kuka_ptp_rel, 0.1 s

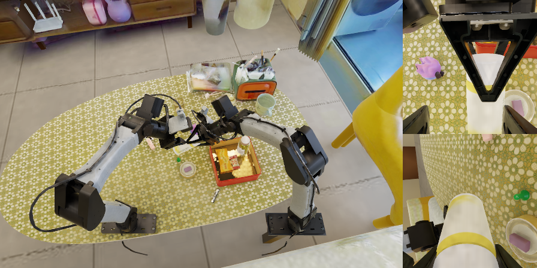R joints 38 111 78 -23 -53 38, 277 73 144, -21 84 -50, 18 -47 -86, 41. L joints -23 79 65 -46 25 46, 282 114 191, 26 -57 -78, -95 -28 -12, 58. Camera -154 30 977, 49 1 -87, 0 -100 -1

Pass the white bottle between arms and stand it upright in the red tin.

R: PTP_REL {A1 -0.09, A2 -3.24, A3 -0.96, A4 -5.25, A5 4.46, A6 -1.04}
R: GRIP(29.7)
L: PTP_REL {A1 -2.16, A2 3.77, A3 0.82, A4 -1.05, A5 -4.53, A6 4.75}
L: GRIP(59.0)
